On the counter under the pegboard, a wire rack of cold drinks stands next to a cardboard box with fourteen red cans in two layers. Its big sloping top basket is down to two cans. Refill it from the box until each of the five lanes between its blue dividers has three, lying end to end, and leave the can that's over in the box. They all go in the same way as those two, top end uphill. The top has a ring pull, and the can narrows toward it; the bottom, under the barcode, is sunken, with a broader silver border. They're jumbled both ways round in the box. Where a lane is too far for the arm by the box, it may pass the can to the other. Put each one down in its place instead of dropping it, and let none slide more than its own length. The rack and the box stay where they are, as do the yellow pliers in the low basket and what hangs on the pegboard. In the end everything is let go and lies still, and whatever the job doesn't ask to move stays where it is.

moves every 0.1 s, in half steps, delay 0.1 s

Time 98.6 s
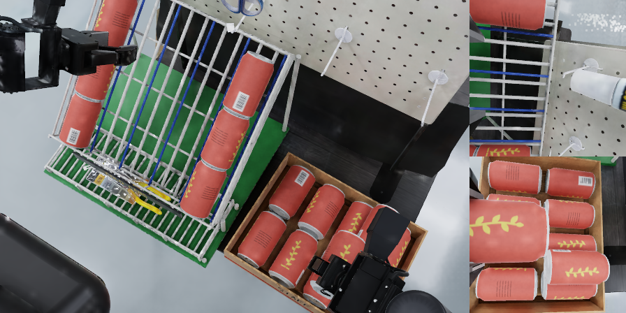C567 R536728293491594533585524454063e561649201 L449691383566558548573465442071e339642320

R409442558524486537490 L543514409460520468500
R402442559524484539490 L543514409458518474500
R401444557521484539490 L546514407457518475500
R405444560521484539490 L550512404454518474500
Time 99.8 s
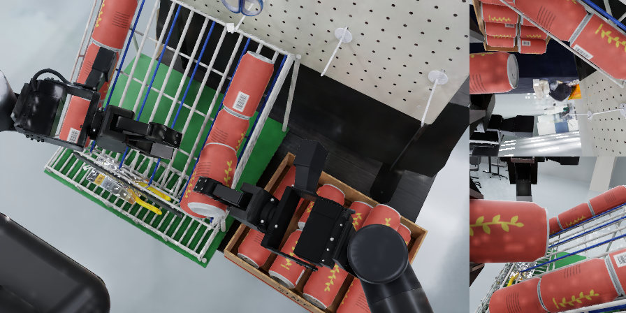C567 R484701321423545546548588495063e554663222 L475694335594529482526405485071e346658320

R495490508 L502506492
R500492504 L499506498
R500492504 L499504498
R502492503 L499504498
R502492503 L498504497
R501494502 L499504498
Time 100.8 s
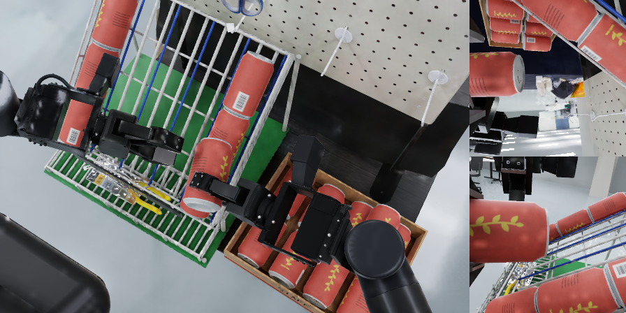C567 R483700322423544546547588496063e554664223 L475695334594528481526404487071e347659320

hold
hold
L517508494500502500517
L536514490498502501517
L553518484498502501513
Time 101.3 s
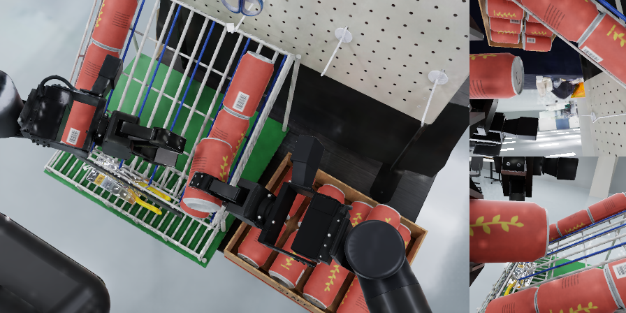C567 R483700322423544546547588496063e554664223 L478696333594528480526404488084e350662320

L562518486
L554514488
L543508493
L522504498
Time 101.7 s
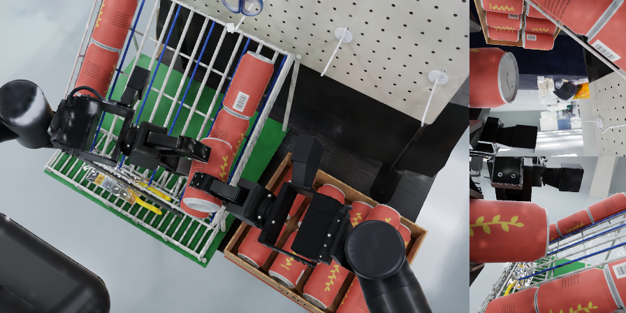C567 R483700322423544546547588496063e554664223 L488700331594528480526404488087e357668321

L507500500
hold
hold
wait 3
L501500502500500500460
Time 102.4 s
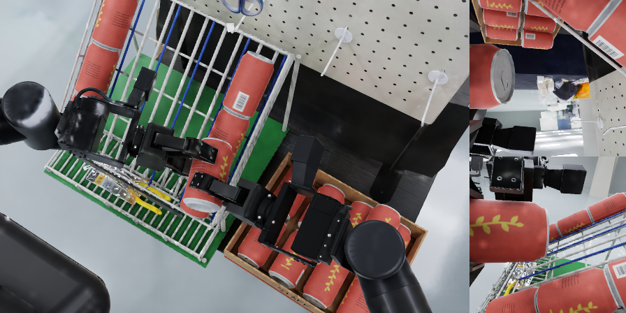C567 R483700322423544546547588496063e554664223 L489700331594528480526404488087e358669321

L502500499500500500460
L502500499500500500460
L501500497500500500460
L501500497500500500460
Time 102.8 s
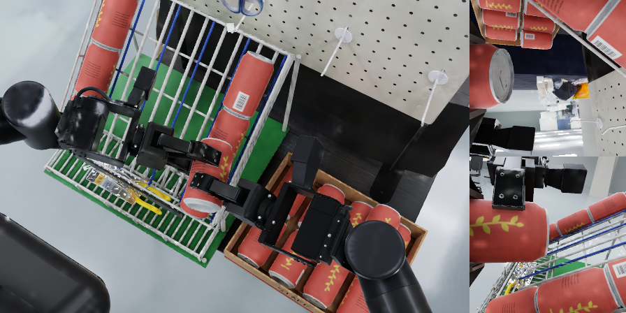C567 R483700322423544546548588496063e554664223 L489700331594528480526404488063e358669321

L502500499500500500460
R500500500500498500515 L499500498
R500500500500498500515
R501500502500500500514
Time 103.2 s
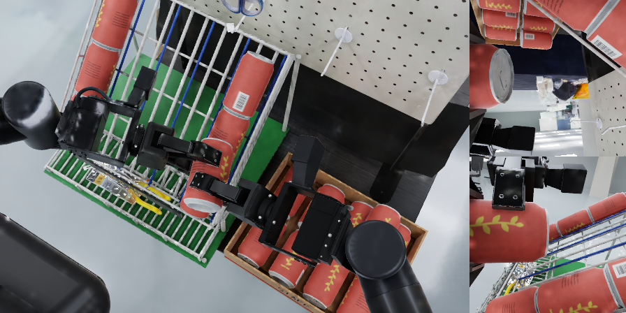C567 R483699322422543546547588497075e554664222 L489700331594529480527404488063e358669321

hold
R517496490 L499496503
R533486480 L499496503
R569480467497502495500 L488500507505502509490
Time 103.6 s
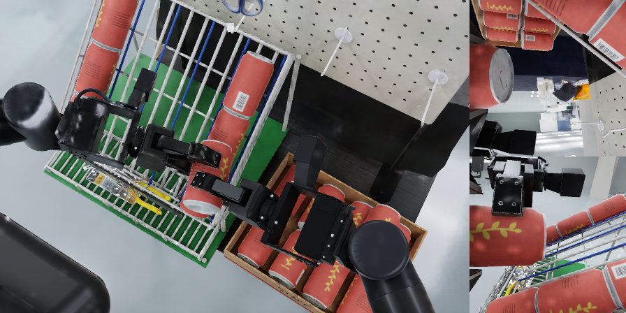C567 R486698320423543546547588496077e555661220 L489700331594529480527404488063e358669321

R593480460494504487500 L477506512509502518490
R610508469489510474500 L452512522518504534490
R607534480482512466500 L434518526525506548490
R604550486479514461500 L422518538530504554490
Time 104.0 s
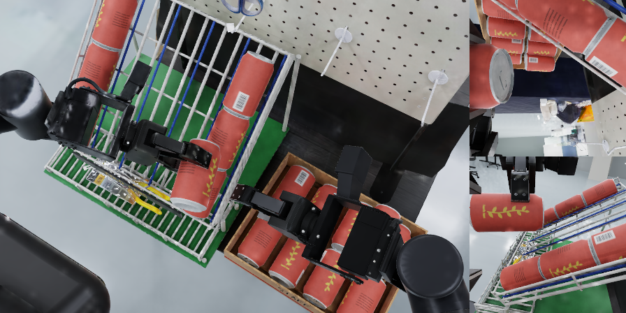C567 R506699314433558546560579487077e560654214 L480704334583553482549416477063e355663323

R605556488478514460500 L420516537532506553490
R602558487478514460500 L415520537534504552490
R603558489478514460500 L413520538534502549490
R603560489481514460500 L409522539538500547490
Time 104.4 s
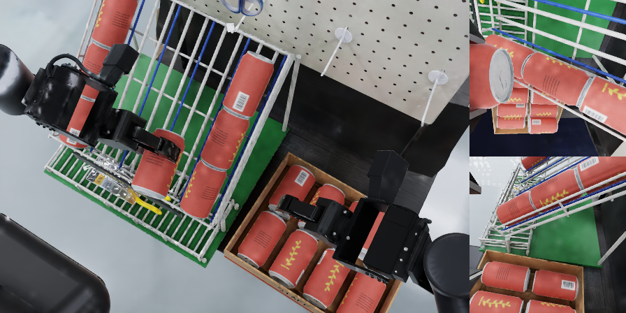C567 R530713311463584540579551467077e561650215 L459709343552586500577453457063e350654325

R603558489481514460500 L407524543542498542490
R600560488481514460500 L405526541545494531490
R599560489482514459500 L403528540549494524490
R593564491483514461500 L402536536548494518490
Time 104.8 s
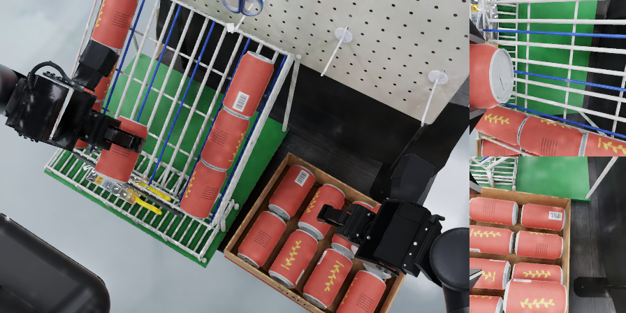C567 R551725309494595530586521453077e560651218 L441714353533588534586487450063e343647322

R586568492484514465500 L410540536547492511490
R568574496487510475500 L432556539536494509490
R554578500490508480500 L455570537526496508490
R531566500494504490500 L480560533514496503490
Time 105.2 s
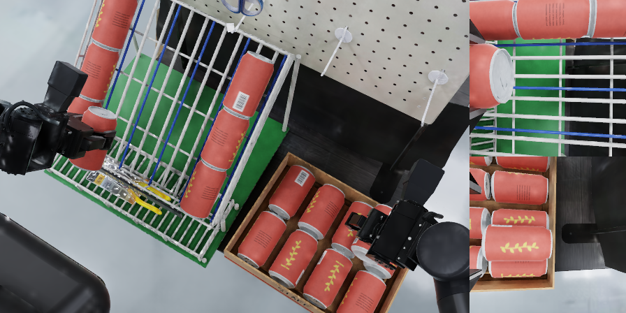C567 R565737310512596524585502447077e559653222 L430722362527578556588503452063e338645318

R511554498 L499548522
R506528499 L505522516
R501512497e494514501 L500506507
R500504496e495510499
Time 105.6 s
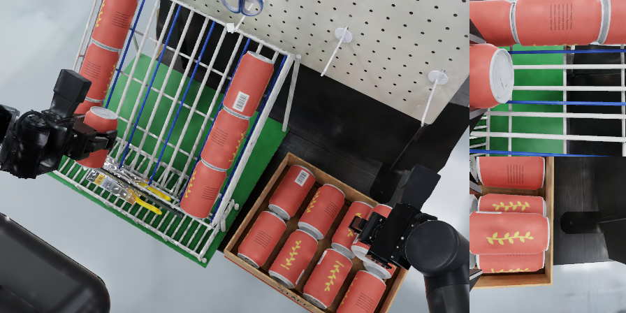C567 R566743310513597522585501447077e557656225 L430728364527578556588504453063e339649318

R498506497
R501504497
R501502497
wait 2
R503516501499500498493 L503512510
R505532504499500498493 L508526516
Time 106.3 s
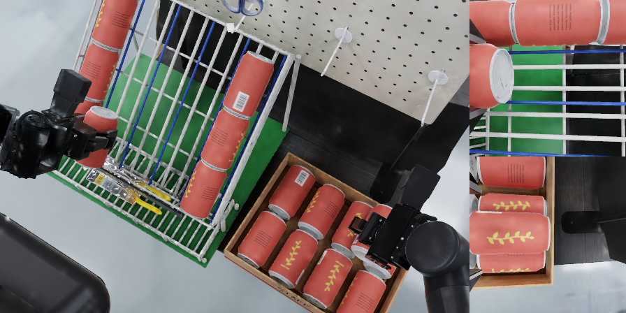C567 R566744310514596522584500446076e556658226 L430728365527578557588504453063e340650318

R504552507498500501494 L511540522501502502490
R507564508 L513546525
R507562508 L512544523
R503554505 L511538522
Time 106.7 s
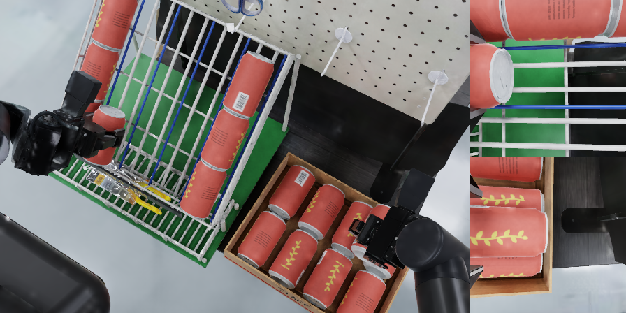C567 R568755312513597522585500447071e553661231 L432736370527578557588505452063e344656319

R503540505 L509528515
R503530501 L506520510
R503516501 L503510505
R500506500 L501504502
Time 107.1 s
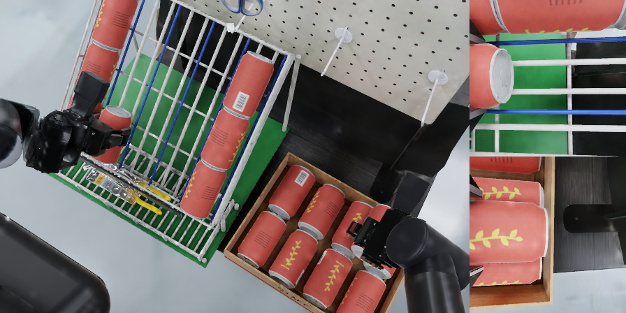C567 R568761313513597522585500447071e551663234 L433741372527578557588505452063e346659319

hold
hold
hold
R500500500499500498460 L500500500500500500514
R500500500499500498460 L500500500500500500508
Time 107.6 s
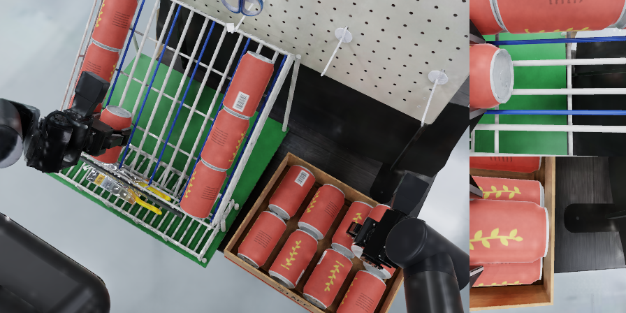C567 R568761313514597521584500446063e551663235 L433740372527578557588505452067e346659319

R500500500500500500460 L497492490500500500506
R500498500500500500460 L491486482
R500478500500500500460 L479470466
R500460500 L474458453
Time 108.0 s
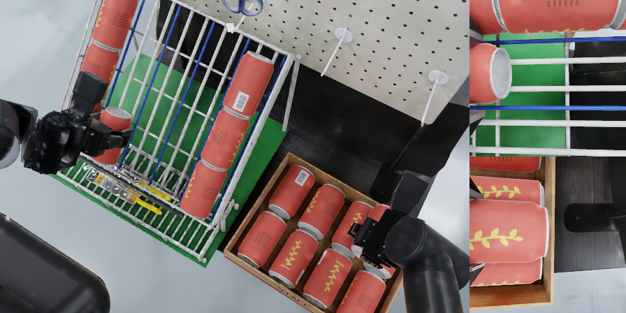C567 R567761312514597520585499447063e552662234 L432737369527577557588505452071e344656318

R503418505 L484448442494502494500
R506384510 L495442438487504487500
R484374517513496506490 L515444447482508478500
R459382518520492514490 L531450455478510471500
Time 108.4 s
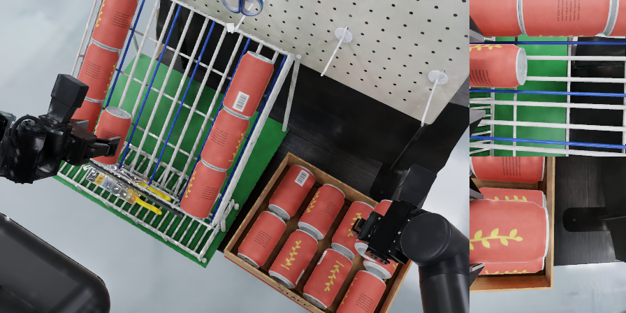C567 R564740312509597524585505448063e556657227 L434724357540578548585488449071e337646316

R429406515522488522490 L541456463476508468500
R413426515525486527490 L546460468475508466500
R399442514528484530490 L551462469472510465500
R396450514529484532490 L552462473470510467500
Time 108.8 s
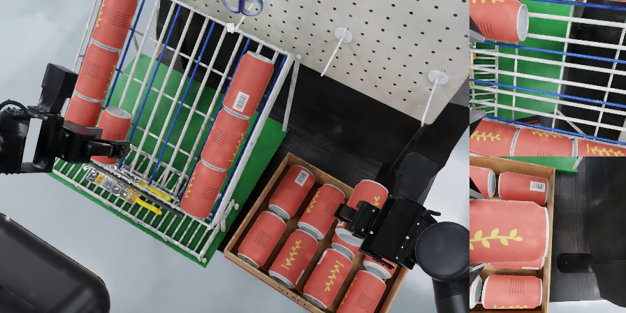C567 R548727315490592539587527458063e559654219 L443717350560574531576460449071e335641316

R392452514525484534490 L551460476470508469500
R392452514522484533490 L554460477470508469500
R390448515519484535490 L556460473469510468500
R390448515517486536490 L556460473469510468500
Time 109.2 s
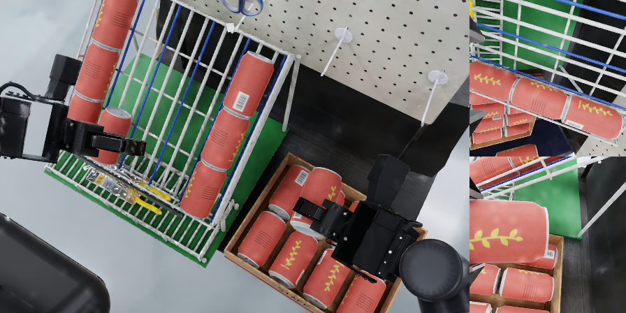C567 R523717318460577550579557476063e559656215 L456708344580560508557430458071e337644317

R390448515515486536490 L557460475468508470500
R386450516513484537490 L556460473466508471500
R386448516511484538490e481536523 L554462474469508472500
R386448513509484539490e477538528 L551464476470508474500
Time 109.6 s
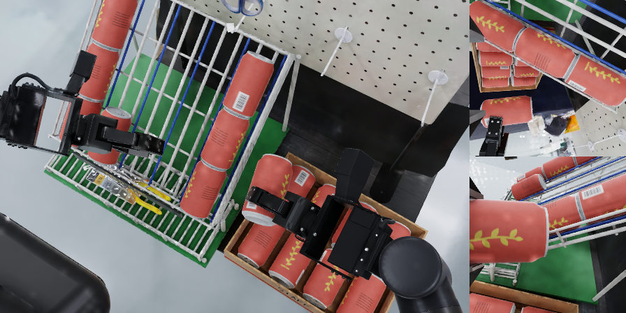C567 R503709320439562550565575487063e557659217 L466701338589544492541413472071e341649319

R402454512508486533490 L541470480473508479500
R418462512507488526490 L536476485478506483500
R442470509505492520490 L524484490486504488500
R459478506502494515490 L515490491490502492500
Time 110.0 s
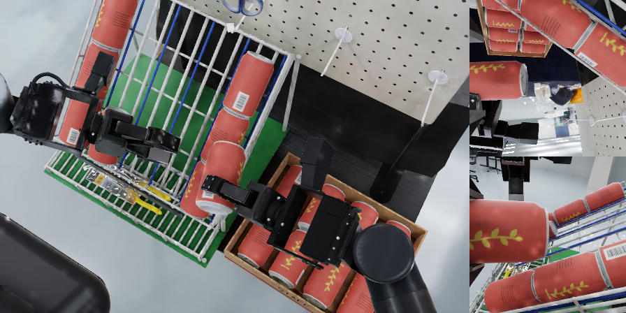C567 R485701322424545547549587496063e553665222 L474695335594529482527405486071e346655321

R480488502500498507490 L507496496495500496500
R494492501 L502500496
R500494500
R498494501 L498502497
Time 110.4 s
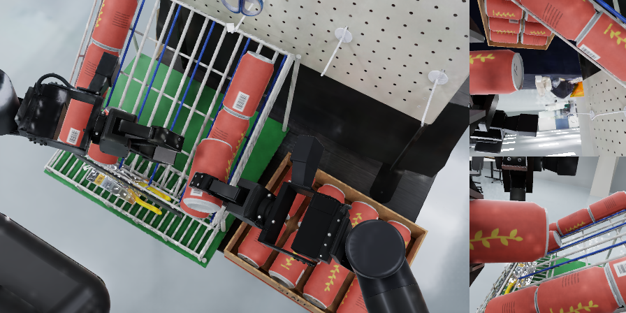C567 R483700322423543546547588496063e552666223 L475695335594528482526404487071e347656321

R498494501 L498502497
R499494503 L498504497
R501496502 L501502497
R501496502
R501496502
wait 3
L517508494498502501517
L533516489498504501517
L553520487498502501513
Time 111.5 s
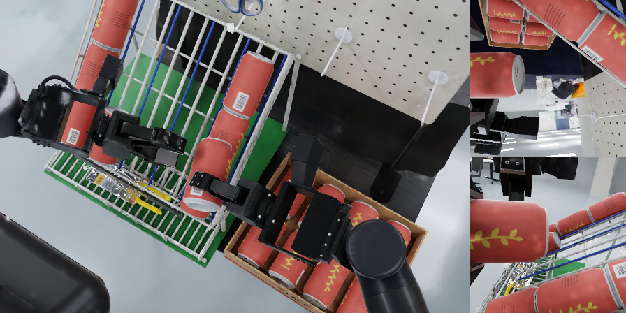C567 R483700322423543546547588496063e553666223 L478696333594528480526404487084e350659322

L563520488
L554514488
L540510492
L521506499
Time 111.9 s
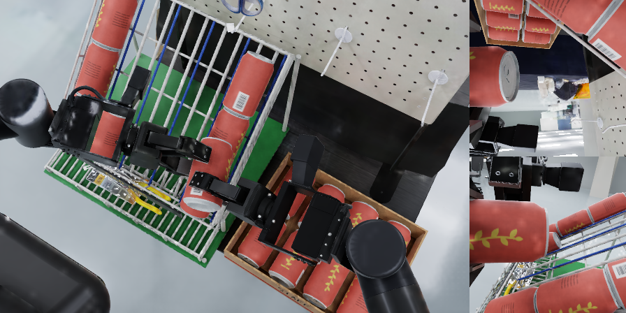C567 R483700322423543546547588496063e553666223 L488700331594528480526404488088e356666323

L507502500
L500502504
L500500504
hold
hold
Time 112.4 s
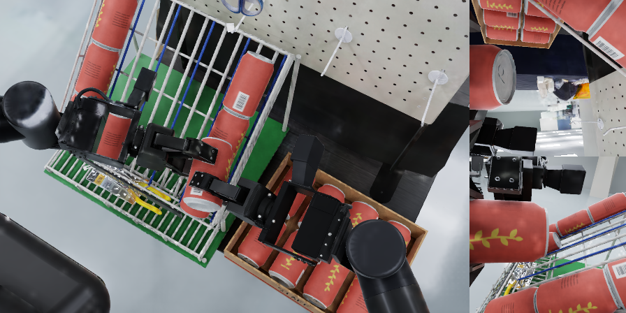C567 R483700322423543546547588496063e553666223 L489700331594528480526404488088e358667323

hold
hold
L500500500500502500460
L502500499500502500460
L502500499500500500460
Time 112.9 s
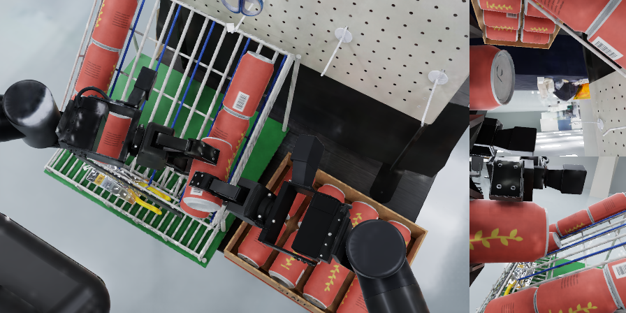C567 R483700322423544546547588496063e553666223 L490700331594528480526404488063e358667323

L500502500500500500460
L500502500500500500460
L499502498500500500460
R497500499500500500515
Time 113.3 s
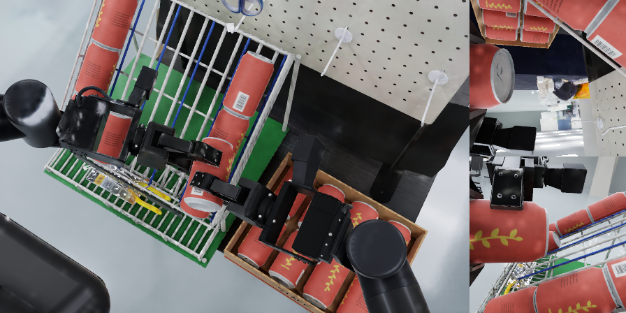C567 R483700322423544546547588496063e553666223 L490700331594528480526404488063e358667323

R499500498500500500515
R499498498500500500514 L498500501
R503504501
R516498492
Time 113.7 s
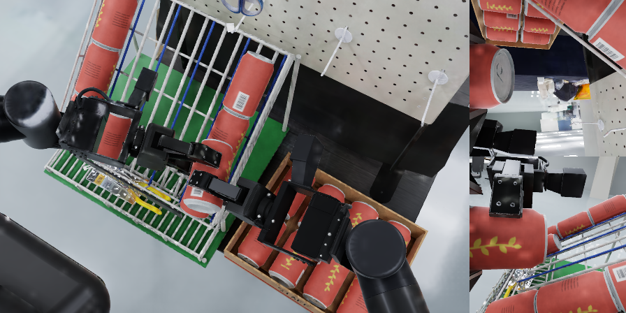C567 R483699322422543546547588497077e553665222 L489701331594529480527404487063e358667323

R530490484
R557480468497502495500 L490498511505500509490
R575474454495502491500 L479498520509500515490
R578502455483508473500 L460492538519500528490
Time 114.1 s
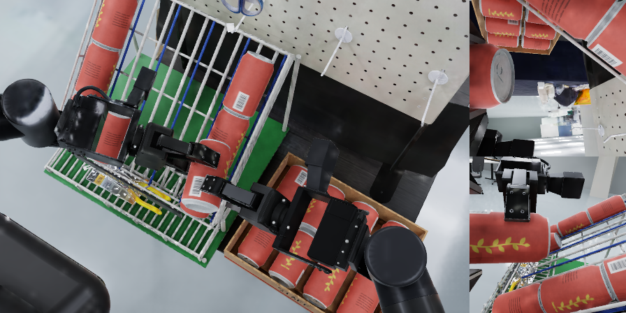C567 R492695316424545546548587495077e556661217 L487702332592535481533407485063e357664324

R566530458474512457500 L445494552528498539490
R548554459475512454500 L434488565533498543490
R544570464475514454500 L432488565534498545490
R537580464476514456500 L430488570539496544490
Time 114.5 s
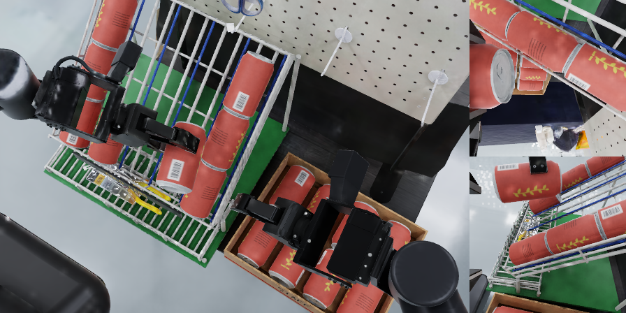C567 R506707309452577541574561472077e559655211 L471702346572570495564432466063e353654327

R535584465479514457500 L430488570539496542490
R535590465480514459500 L429490571541496541490
R531594462481514460500 L428490570540494539490
R529596464482512462500 L427492568544492534490
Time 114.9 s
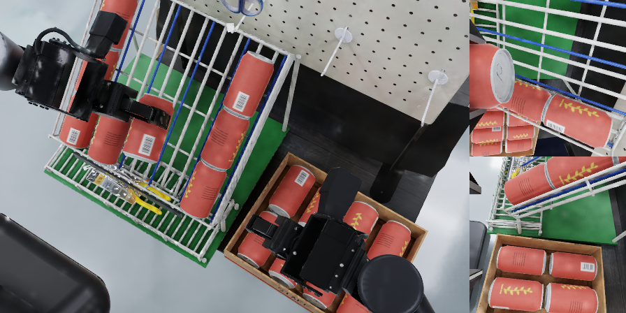C567 R514722304480591535584535458077e558657211 L458702358550585517580462455063e350648327

R525598464482512462500 L426494571546492530490
R524598469483512468500 L429502569543494525490
R520600471483510473500 L435508570543494521490
R523594479487508478500 L454526567534494517490
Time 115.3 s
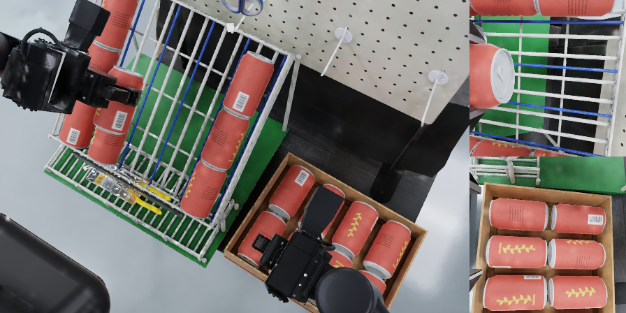C567 R521740299506596526585508449077e555664213 L443701373532582548587494451063e347646326

R513588487491506485500 L473544560523494514490
R509566492495504491500 L496544544511496507490
R503550493 L508538528
R504526495 L508518514
